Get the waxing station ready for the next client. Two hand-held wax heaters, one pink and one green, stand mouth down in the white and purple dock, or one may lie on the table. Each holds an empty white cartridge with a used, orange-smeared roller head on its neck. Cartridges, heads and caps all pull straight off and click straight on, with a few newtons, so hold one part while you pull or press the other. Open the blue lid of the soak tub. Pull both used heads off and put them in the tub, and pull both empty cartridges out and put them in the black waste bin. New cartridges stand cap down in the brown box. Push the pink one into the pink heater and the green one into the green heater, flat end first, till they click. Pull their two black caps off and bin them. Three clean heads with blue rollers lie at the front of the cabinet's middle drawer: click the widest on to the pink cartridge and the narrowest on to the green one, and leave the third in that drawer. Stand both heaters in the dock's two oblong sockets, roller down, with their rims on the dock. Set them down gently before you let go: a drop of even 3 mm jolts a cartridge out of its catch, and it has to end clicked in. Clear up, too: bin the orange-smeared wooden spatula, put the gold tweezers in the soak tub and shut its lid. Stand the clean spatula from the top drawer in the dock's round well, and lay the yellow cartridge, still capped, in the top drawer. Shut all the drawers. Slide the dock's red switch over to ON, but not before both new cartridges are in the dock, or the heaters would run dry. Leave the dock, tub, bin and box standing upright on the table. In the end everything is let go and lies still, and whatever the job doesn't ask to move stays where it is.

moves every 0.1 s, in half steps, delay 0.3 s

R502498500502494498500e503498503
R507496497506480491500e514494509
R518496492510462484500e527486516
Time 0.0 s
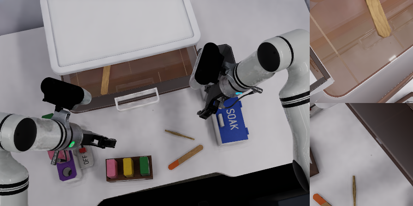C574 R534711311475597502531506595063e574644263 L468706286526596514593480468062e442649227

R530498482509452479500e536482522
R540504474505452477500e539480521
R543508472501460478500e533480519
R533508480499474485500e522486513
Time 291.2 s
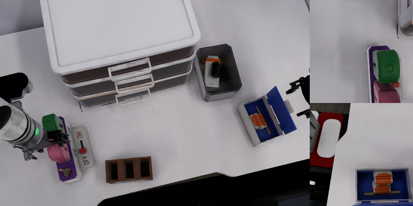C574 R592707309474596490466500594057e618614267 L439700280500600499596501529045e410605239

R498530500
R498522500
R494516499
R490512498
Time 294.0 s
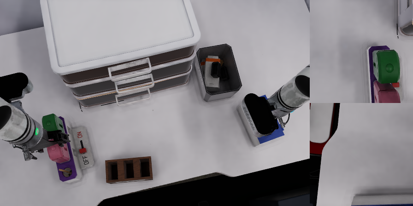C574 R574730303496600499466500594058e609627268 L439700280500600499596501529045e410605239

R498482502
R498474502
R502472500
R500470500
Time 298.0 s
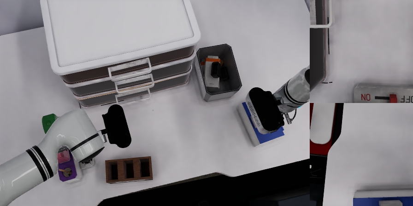C574 R574719303496600499466500594058e612621269 L452727284478597511529518406045e430628246

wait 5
L496512501
L493524503
L493530503
L498530502
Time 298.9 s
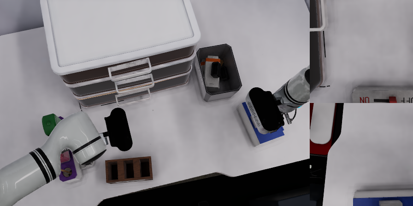C574 R574719303496600499466500594058e612621269 L452729284478597512527518405045e431629245

L496528501
L496528501
L495528503
L500518502
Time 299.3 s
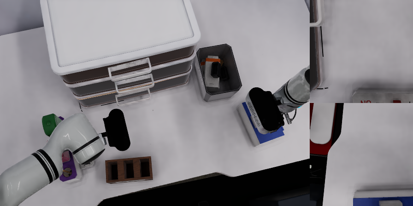C574 R574719303496600499466500594058e612621269 L450735285478597512527518405045e432631244

L501506506
L499502514
L498500520
L500498520
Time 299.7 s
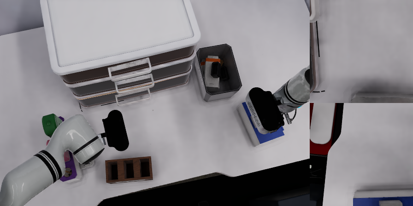C574 R574719303496600499466500594058e612621269 L449739285478597512527518405045e434633244

L500498520
L499498522
L499498522
L500498520
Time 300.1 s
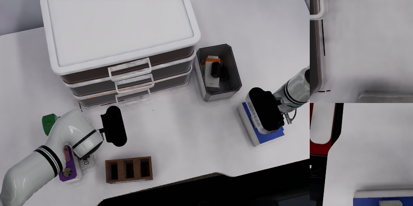C574 R574719303496600499466500594058e612621269 L448739288478597511527517405045e436632245

L500498520
L499498522
L501498515
L504498509
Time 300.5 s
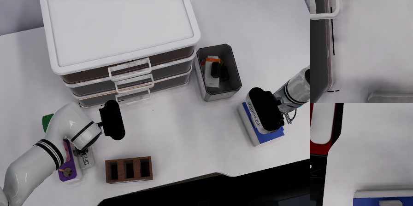C574 R574719303496600499466500594058e612621269 L447739291478597511527517405045e437632246

L506498499
L508498491
L506488491
L501476494
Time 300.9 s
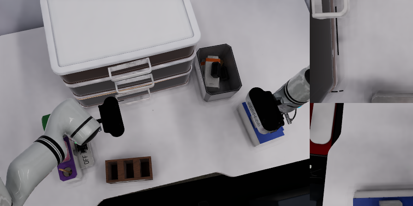C574 R574719303496600499466500594058e612621269 L447739293478597511527517405046e438632247

L502470498
L504470499
L506470501
L506470501
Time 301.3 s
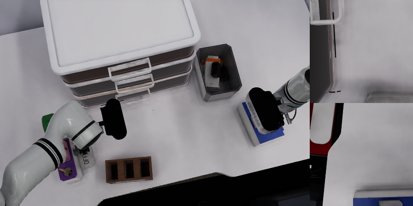C574 R574719303496600499466500594058e612621269 L448736291478597512527517405046e436631247

L506470501
L504480501
L504480501500500500517
L506474499500500500517
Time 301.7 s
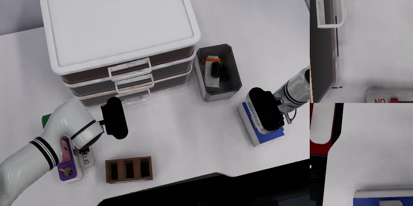C574 R574719303496600499466500594058e612621269 L449731290478597512527517405046e434628247

L508470502500500500510
L506470501
L506470501
L506470499
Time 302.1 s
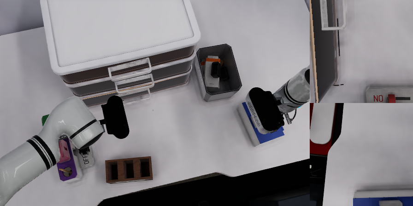C574 R574719303496600499466500594058e612621269 L450726290478597511527517405061e432626248

L506472499
L503484503
L501494504
hold
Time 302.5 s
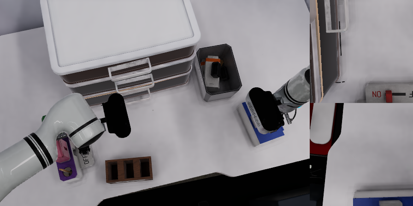C574 R574719303496600499466500594058e612621269 L452721289478597511527517405061e431624249

hold
hold
hold
hold
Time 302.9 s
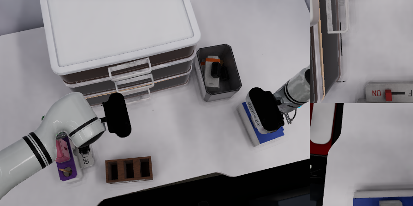C574 R574719303496600499466500594058e612621269 L452719289478597511527517405061e431623249

hold
hold
hold
hold
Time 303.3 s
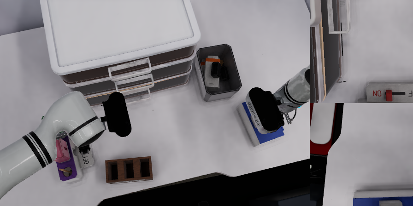C574 R574719303496600499466500594058e612621269 L452719290478597511527517405061e431623249

hold
hold
hold
hold
